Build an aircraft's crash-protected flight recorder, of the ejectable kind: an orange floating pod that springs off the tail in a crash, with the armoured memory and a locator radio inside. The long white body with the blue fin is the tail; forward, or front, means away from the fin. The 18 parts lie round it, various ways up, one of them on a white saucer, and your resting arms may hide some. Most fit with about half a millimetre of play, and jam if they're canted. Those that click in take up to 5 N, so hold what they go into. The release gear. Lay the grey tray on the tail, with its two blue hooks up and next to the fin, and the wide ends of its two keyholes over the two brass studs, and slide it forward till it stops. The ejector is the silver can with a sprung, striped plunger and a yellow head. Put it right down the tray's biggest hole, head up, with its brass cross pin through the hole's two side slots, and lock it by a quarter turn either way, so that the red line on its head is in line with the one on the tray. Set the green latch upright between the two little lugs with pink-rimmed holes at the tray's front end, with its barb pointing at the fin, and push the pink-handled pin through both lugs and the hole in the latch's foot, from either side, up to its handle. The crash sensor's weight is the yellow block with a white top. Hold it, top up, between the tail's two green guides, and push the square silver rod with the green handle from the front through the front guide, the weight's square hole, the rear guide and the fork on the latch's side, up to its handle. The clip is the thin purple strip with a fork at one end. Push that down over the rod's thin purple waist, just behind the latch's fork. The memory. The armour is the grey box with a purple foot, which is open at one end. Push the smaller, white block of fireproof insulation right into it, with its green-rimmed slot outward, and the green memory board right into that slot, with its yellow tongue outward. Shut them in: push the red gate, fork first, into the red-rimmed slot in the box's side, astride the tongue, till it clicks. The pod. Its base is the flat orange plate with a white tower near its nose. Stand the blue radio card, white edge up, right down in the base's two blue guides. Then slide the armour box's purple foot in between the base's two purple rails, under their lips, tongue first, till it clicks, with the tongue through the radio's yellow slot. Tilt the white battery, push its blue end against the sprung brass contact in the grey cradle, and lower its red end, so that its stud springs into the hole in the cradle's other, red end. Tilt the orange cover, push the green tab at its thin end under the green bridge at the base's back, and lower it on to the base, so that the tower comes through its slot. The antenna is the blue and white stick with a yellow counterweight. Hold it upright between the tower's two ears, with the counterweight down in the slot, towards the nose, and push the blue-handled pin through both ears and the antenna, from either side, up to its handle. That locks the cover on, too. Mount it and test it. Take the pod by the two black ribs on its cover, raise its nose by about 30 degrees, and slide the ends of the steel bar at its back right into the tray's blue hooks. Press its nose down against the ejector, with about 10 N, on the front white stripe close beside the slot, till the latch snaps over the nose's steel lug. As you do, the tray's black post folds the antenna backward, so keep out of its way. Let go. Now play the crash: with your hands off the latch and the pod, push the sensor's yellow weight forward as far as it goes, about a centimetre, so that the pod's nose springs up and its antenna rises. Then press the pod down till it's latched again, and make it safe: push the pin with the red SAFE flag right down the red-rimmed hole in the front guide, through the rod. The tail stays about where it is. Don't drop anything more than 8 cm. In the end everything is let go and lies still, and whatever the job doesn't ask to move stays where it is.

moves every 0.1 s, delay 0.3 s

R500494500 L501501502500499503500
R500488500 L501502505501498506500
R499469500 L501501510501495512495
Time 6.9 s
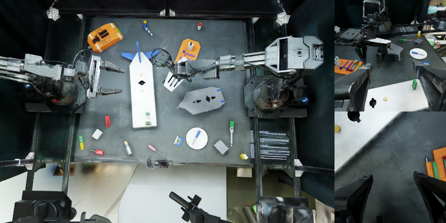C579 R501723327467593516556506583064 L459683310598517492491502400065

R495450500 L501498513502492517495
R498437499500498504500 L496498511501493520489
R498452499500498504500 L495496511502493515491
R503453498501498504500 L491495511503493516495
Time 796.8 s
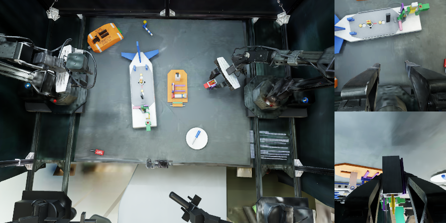C579 R548729320451584477544501410030 L431678310550587497495500400039

R503506496 L502506503501499503500
R504504495 L501504502
R504504496 L501503501
R504504496 L501502501
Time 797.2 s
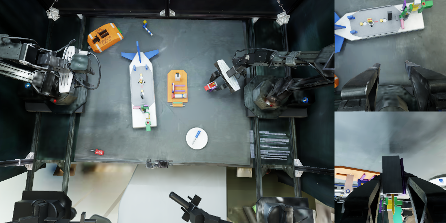C579 R549732319450584477545502411030 L432680311547588499495501400039

R504504495 L500502501
R503504496 L500502501
R503504496 L500502501
R503504496 L500502500
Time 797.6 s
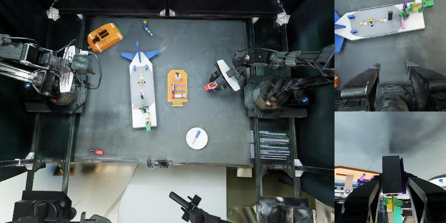C579 R549732319450584477545502411030 L432680311547588499495501400039

R503504496 L500502500
R503504496
R502502497
R502501498
R501501498
R501501498
hold
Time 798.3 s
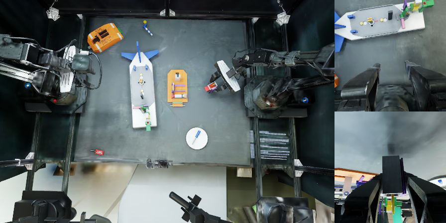C579 R549733319451584476545501411030 L432681311547589499495501400039

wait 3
R501502500
R501504500499499500490
R500506500
R500508501
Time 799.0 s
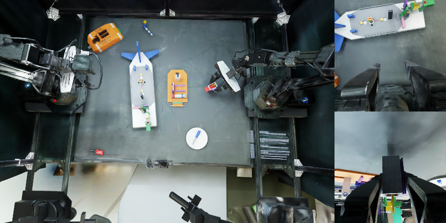C579 R550733318451584476545500411030 L432681311546589499495501400039

R500508502499500501490
R500506502
R500504502
R501504501
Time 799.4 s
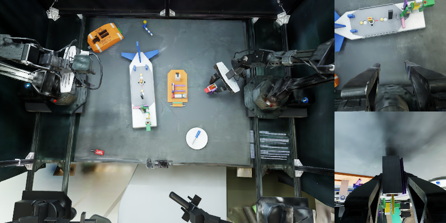C579 R550735317452584474547499412030 L432681311546589499495502400039

R501502501
R501501502
R500500502
R501500502
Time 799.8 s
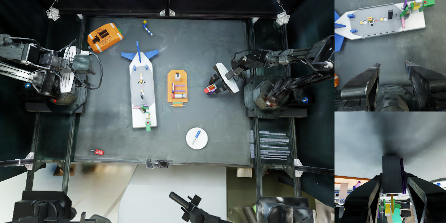C579 R549737317451583473546498411030 L432681311546589499495501400039

R501500502
R501500502
R500500502
R500499502
R501500502
hold
R501500502
R501500502
R500500502
R500500502
R500500503
R501500502
hold
hold
R501500502
R501500502
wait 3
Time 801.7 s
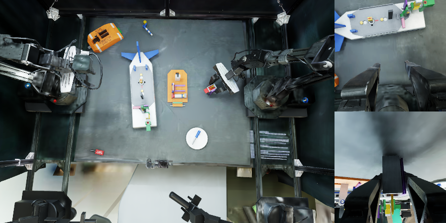C579 R550737317451583473546498411030 L432681311546589499495501400039

hold
hold
hold
hold
R500502500
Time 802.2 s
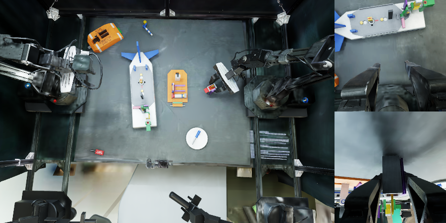C579 R550737318451583473546499411030 L432681311546589499495501400039

R499503500
R500506499
R500507499
R500500500
R500500500500500500490
R500500500
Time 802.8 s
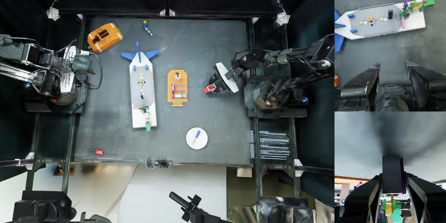C579 R549737318450583474546500411030 L432681311546589499495501400039

hold
hold
hold
hold
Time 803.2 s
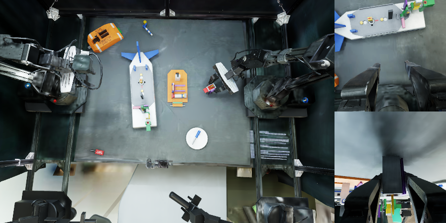C579 R549737318450582474546500411030 L432681311546589499495501400039

R501501499500500500520
R501500499500500500520
R500500500500500500517
hold
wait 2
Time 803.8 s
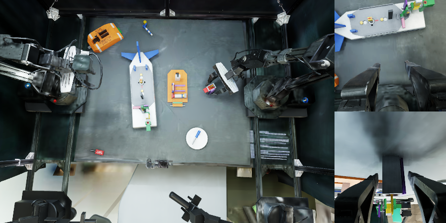C579 R549737318450582474546500411048 L432681311546589499495501400039

hold
R501498500
R502496501
R506488504
R509481506
R512471508500499501500
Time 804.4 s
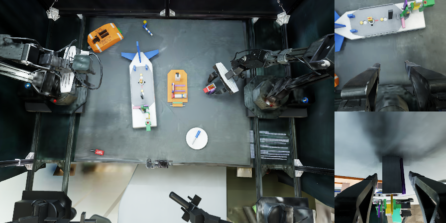C579 R549737318450583474546500411050 L432681311546589499495501400039

R515464510501497501500
R509464511503488501500
R501466511505481501500
R493476509505472500500
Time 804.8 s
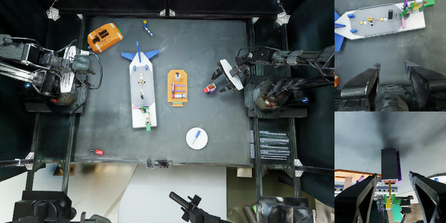C579 R553730319450582473546499411050 L432681311546589499495501400039

R488483508506466500500
R487492506505463500505
R487495504504462500505
R487499503503461500506
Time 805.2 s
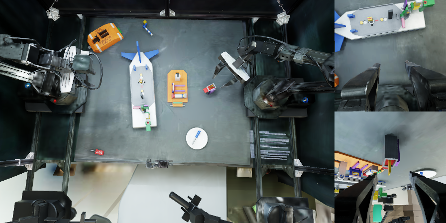C579 R555721322458584465566502425050 L432681311546589499495501400039

R487501503503461500500
R488505503502462499500
R489507504501462499500
R489510505500462499500
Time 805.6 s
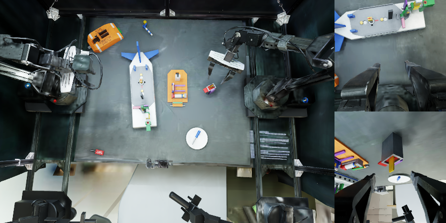C579 R552720323478585452593504463056 L432681311546589499495501400039

R489512505499462498500
R489514505499464498500
R489516505498466498500
R491511505499477499500
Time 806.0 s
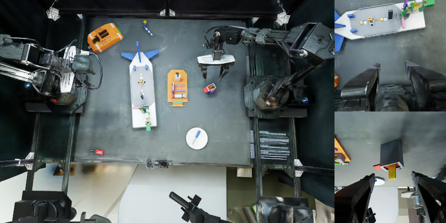C579 R549724324504585447600501509057 L432681311546589499495501400039

R493506503500486500500
R494501503501493501500
R494498502501496502500
R494497502
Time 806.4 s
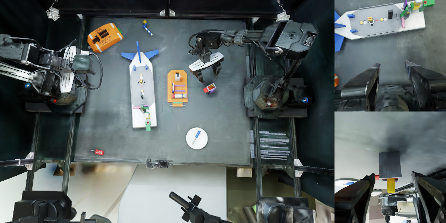C579 R548730326525582449590499543057 L432681311546589499495501400039

R494497501
R494497501
R494496501
R494496501
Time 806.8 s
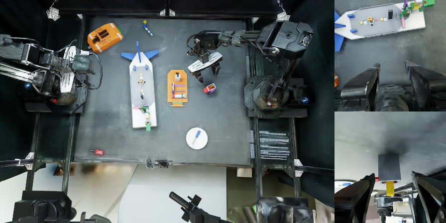C579 R548731326527582450589498546057 L432681311546589499495501400039

R494496501
R494496501
R494496501
R495497501
R497498500
R498498500
R498498500
R498498500
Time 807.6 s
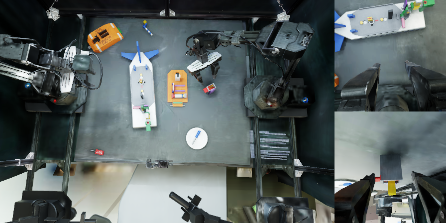C579 R547730326527583451588499547057 L432681311546589499495501400039

R498498500
R499499501
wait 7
R500501499
R501504497
R503511494
R506515490500501499500
R507516488
R508515489
R508515490
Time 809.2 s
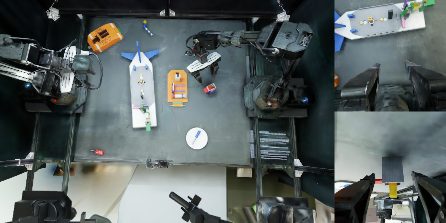C579 R546732326525584452588500547057 L432681311546589499495501400039

R508514491
R508513491
R509512491498500498500
R507510492
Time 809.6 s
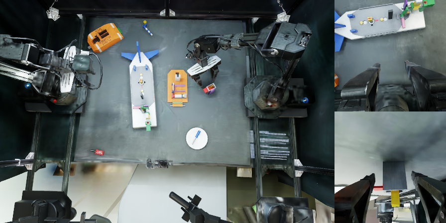C579 R547735324524584452589500546057 L432681311546589499495501400039

R508509493498500497500
R508509493498500497500
R507508493498500497500
R507507494
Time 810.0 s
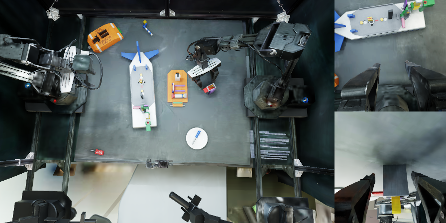C579 R547738323524585452589501546057 L432681311546589499495501400039

R507505495
R507505495
R507505495
R507505495
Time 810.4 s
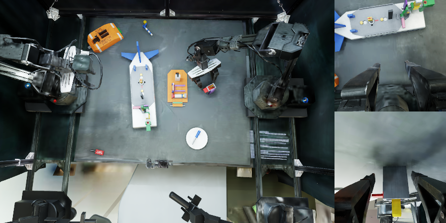C579 R547738322524584452589501546057 L432681311546589499495501400039

R507505495
R507505495
R507505495
R505504496
R503502497
R502501499
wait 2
